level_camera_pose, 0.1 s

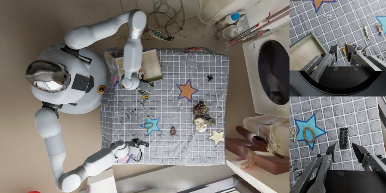R 61 1924 -348, 41 91 -7, -18 1 -98, 46. L 126 1898 20, 44 88 -18, -36 -1 -93, 22. Camera 1979, 5 100 -1, 100 -5 0
R515981163541591493482501402046 L531975255544588482464499407022

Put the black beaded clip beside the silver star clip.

L524969270543587474450499413023
